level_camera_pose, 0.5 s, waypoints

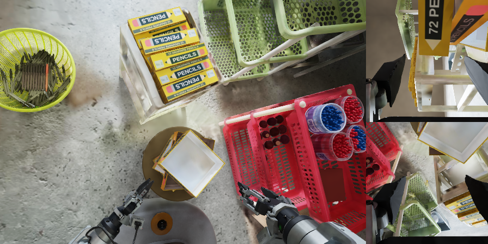R 338 516 -100, 8 95 30, -97 1 23, 68. L 113 779 -115, 67 0 74, 0 100 0, 67. Camera 1253, 28 95 12, 96 -28 0
R585629225508595530403501523068 L528695221567500574500600500067

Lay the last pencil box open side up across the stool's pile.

L524695216567500574500600500068
